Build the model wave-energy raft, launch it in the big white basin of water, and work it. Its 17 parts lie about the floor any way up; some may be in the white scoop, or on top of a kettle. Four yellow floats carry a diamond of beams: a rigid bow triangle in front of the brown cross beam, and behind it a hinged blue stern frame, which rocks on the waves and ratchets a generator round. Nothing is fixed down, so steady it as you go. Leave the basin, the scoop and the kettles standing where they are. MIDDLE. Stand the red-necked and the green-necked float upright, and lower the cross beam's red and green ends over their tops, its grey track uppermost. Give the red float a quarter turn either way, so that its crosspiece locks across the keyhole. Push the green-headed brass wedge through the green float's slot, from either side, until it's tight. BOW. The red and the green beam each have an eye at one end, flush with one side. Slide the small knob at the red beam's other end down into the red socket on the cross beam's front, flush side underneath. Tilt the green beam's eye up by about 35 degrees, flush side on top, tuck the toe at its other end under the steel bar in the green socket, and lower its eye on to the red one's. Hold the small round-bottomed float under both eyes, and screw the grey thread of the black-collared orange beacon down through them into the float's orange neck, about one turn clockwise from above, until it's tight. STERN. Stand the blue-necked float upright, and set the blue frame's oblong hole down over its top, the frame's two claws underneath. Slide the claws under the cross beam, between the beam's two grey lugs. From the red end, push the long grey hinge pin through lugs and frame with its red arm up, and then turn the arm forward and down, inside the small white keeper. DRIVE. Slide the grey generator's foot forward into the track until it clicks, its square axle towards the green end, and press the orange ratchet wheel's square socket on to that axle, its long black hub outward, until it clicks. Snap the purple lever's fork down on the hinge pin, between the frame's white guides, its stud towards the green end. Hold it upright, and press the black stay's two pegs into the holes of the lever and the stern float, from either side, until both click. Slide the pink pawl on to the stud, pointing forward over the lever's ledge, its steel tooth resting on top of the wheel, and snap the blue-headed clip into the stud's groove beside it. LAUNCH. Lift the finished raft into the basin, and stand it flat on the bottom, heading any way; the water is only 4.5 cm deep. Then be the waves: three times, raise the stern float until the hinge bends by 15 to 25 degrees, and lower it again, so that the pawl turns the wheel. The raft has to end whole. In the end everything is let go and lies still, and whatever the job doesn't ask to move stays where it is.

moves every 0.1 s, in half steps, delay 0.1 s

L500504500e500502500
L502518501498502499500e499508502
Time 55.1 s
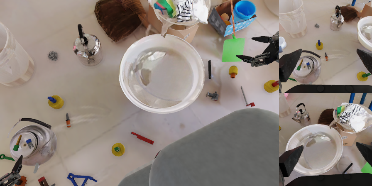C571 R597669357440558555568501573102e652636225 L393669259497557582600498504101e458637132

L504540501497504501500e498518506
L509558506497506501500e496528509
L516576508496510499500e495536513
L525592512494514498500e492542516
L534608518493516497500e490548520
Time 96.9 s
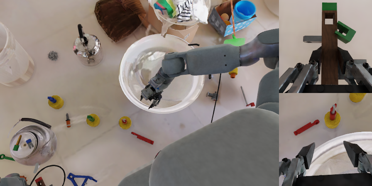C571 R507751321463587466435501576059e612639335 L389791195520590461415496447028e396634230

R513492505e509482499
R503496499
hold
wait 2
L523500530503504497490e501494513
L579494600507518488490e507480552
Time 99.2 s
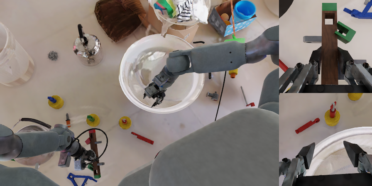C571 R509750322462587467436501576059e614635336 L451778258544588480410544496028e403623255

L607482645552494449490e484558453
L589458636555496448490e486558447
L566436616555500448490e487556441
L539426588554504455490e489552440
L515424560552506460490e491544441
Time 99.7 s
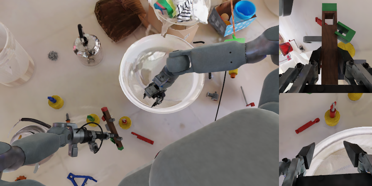C571 R509750322462587467436501576059e614635336 L473764288579559515439575527028e400636243

L498428527545508466490e494538444
L485440505537510476490e494532448
L478452491531512482490e496524455
L481464488522508487490e500518468
L484482492514504492490e499510480
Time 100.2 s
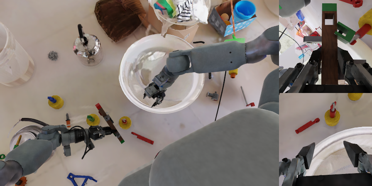C571 R509750322462587467436501576059e614635336 L471749288592534521460573555028e399644232

L493494497505502498490e501506492
hold
L499498504
hold
hold
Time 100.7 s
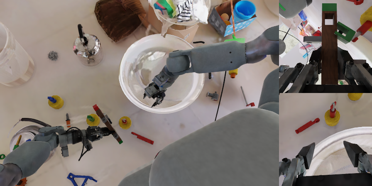C571 R509750322462587467436501576059e614635336 L470748288592533521462572557028e399643232

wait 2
L489492532513502505490e500492515
L463466606542510519490e501468552
L441438668565518532490e503442581
L444434650556514528490e503442568
L468464571525506514490e503468531
L489496511505502504490
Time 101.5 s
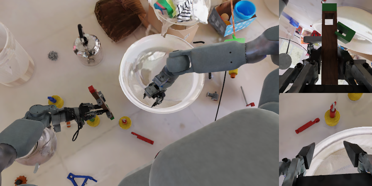C571 R509750322462587467436501576059e614635336 L461738314588539525459540582028e399636241

L499504497
hold
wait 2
R490498498495502502500e496506500
R463488496485508505500e486518503
R425472494470516510500e471536504
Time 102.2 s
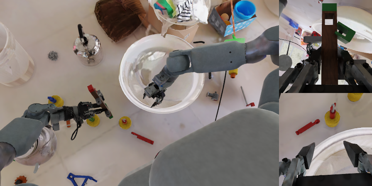C571 R506749321460585464438504578059e612638335 L461738314588540525459539582028e399635242

R388450495459524518500e461552502
R367432504450530523500e456564498
R361416514446532528500e454570493
R367404527446532533500e456570487
R388406538451528532500e462564483
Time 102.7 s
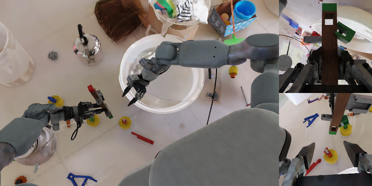C571 R478732320437556446453527584059e604649335 L461738314588540525459539582028e399635242

R417422541461524528500e468552483
R451452532476516517500e481532488
R482484514491506507500e491514494
R494496504
hold
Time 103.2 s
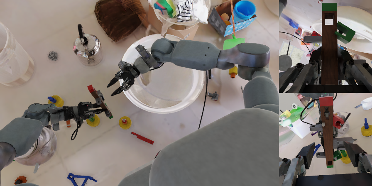C571 R463718326422531446459540582059e599658333 L461738314588540525459539582028e399635242

hold
hold
hold
hold
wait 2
R478506485500498500488
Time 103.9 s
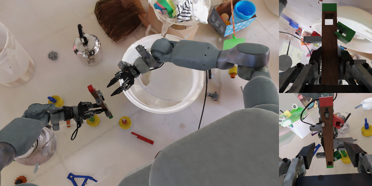C571 R463718326422531446459540582059e597659333 L461738314588540525459539582028e399635242

R459512473501496498488
R456514470501494498491
R469514479501496498495
R477514487
R481512488
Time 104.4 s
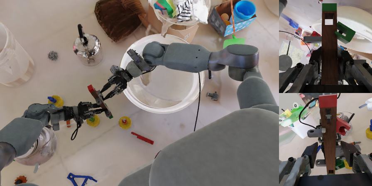C571 R454720320424531443456540581046e591661333 L461738314588540525459539582028e399635242

R487510490
R490510492
R492510493
R492510493
R494510493
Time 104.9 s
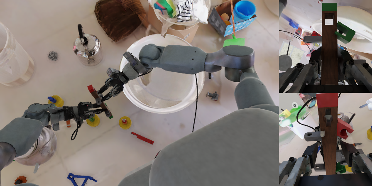C571 R451721318424531443456540581046e588662333 L461738314588540525459539582028e399635242

R494510493
R494508493
R494508493
R495508496
R499506497501500498460
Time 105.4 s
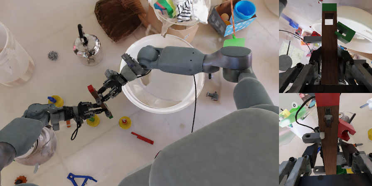C571 R449722317424531443456540581046e587663333 L461738314588540525459539582028e399635242

R502504501501500498460
R503504499501500498465
R503504499501500498472
R503504499500500500472
R502504501500500500472
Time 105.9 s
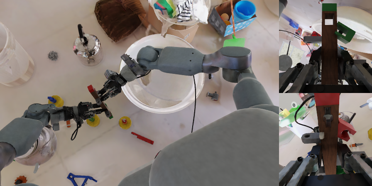C571 R449722317424531444457540581028e587663333 L461738314588540525459539582028e399635242

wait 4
L500500500500500500514
L500500500500500500511
L500500500500500500509
R498494499
R497492501
R497492501
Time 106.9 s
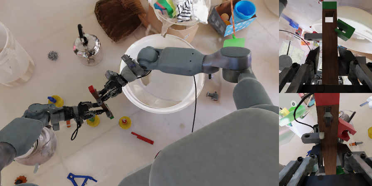C571 R449723317424532443457540581028e587663332 L461738314588540525459539582037e399635242

R497494501
R497496501 L490496498
L481492495
L474490496
L475492497
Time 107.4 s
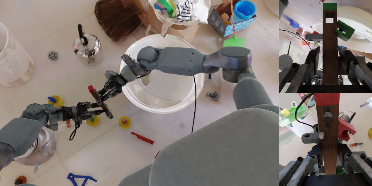C571 R449723317424532443457540581028e587663332 L458737313588540525459539582037e399635241

L480492496
L482494497
L482494497
L484494496
L486494499
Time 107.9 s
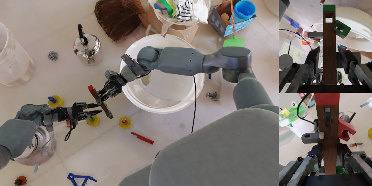C571 R449723317424532444457540581028e587663332 L454735312588540525459539583037e398634240

L488496497
L488498497
L488498497498498499523
L487496499498498499523
L488498497499500502516
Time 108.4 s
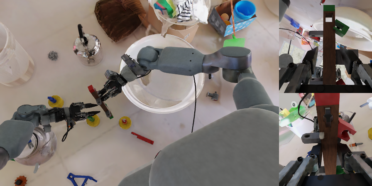C571 R449723317424532444457540581028e587663332 L452734312588539525459540582055e398633239

L488498497
L488496497e496504488
L489498496e497504486
L488498497
L490500494
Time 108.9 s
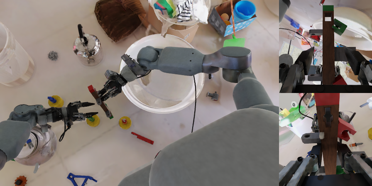C571 R449723317424532444457540581028e587663332 L450733311588540525459539582059e397633237

L489500496
L493500497
L496500499
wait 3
L494498498497498501500e497494497
L486490499493498506500e494478489
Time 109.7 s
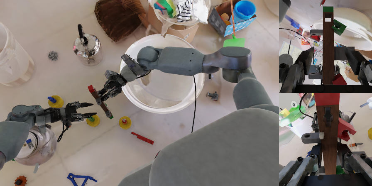C571 R449723317424532444457540581028e587663332 L449732311588540525459539582059e397632236

L471478497486496514500e487458478
L459466495480494522500e483438466
L451460489480492529500e482424452
L447456481481490533500e486422443
L444458472479488537500e489426434
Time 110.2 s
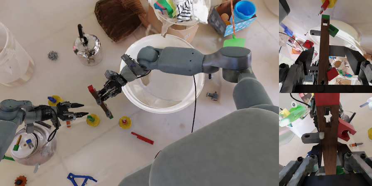C571 R449723317424532444457540581028e587663332 L438727308577560522446543572059e394620228

L444458467483488538500e494434427
L446458468485488537500e499448426
L450462468488490536500e504460431
L459466473494492532500e504472439
L471472480497494525500e506482453
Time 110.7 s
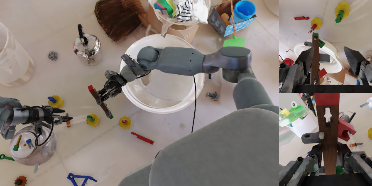C571 R449723317424532444457540581028e587663332 L420719300546587518424528558059e393606211

L484482487497496514500e503490471
L497492497e502496490
hold
hold
hold
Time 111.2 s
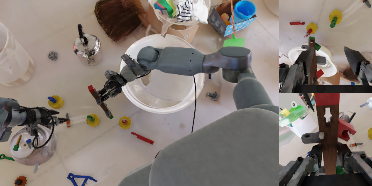C571 R449723317424532444457540581028e587663333 L418717298541590518421525556059e393604206

hold
R503502499e500500500
R503506499508496501490e499498502
R505512498516494502490e501496503
R507516494525490503490e500494504
R507520492532486506490e502492505
R510522495538484506490e502490505
R511522498542480508490e504488506
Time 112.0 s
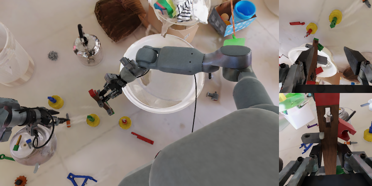C571 R450728317428543446448518583028e586662334 L418717298541590518421524556059e393604206

R511520498545476511490e503488508
R511518500549474513490e503486508
R511514498550472515490e506486507
R511510500552470516490e508484507
R511508500552466516490e505484509
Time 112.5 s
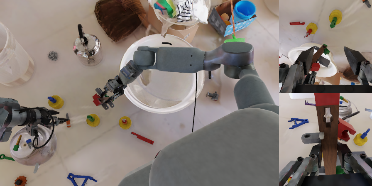C571 R452732318434557451431479570028e587659335 L418717298541590518421524556059e393604206

R511504498551464518490e505484509
R511502498549464517490e505484509
R514502497548462514490e506484507
R512500496546462514490e503486508
R512498496542462514490e504486506
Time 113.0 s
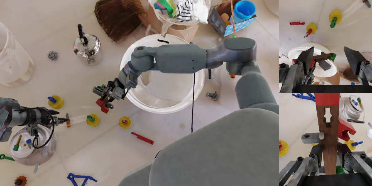C571 R454734319439569460421445526028e588655337 L418717298541590518421524556059e393604206

R515498495538464513490e506486507
R515500495535468509490e504486506
R515500495529470507490e505488504
R515500495524474505490e503490503
R513500501520480504490e505492504
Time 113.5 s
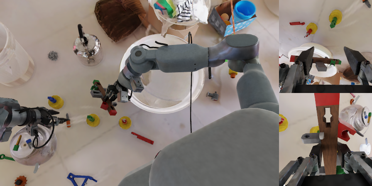C571 R457733318444576466425436481028e588652338 L418717298541590518421524556059e393604206

R511500498516484504490e504494501
R507500498508490501490e504496501
R505502498e502498501
hold
hold
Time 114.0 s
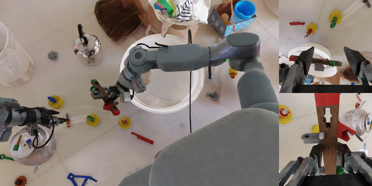C571 R459733318446577467428437471028e588651339 L418717298541590518421524556059e393604206

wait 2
R504508495504498500490e500500500
R505524483512488496490e487500501
R508544462520474493490e466500504
R510560448530462490490e450498506
R516570448537452489490e440496506
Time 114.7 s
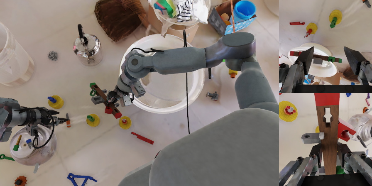C571 R460741313454584472432446451028e582651339 L418717298541590518421524556059e393604206

R518572449543446489490e429494505
R517570462547444490490e426492503
R516562470549442491490e425490501
R510552480548442493490e425488499
R505538487545448496490e433486495
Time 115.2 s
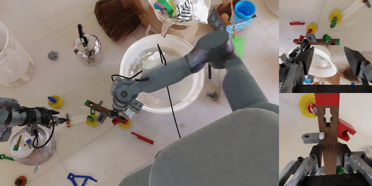C571 R463756306470595490461478411028e566649340 L418717298541590518421524556059e393604206

R500528494537456497490e444488495
R499518497529466498490e457490494
R498510499518478498490e474494496
R503506499507492498490e488498497
hold
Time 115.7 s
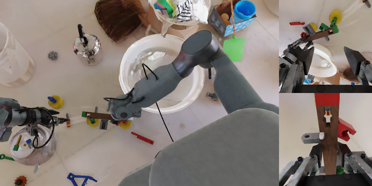C571 R462762304472596505490503401028e555647339 L418717298541590518421524556059e393605206

hold
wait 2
L499508497502500501500e500504496
L502532494507504503500e499510491
L509562488514506503500e500518489
L520584478518508503500e500524485
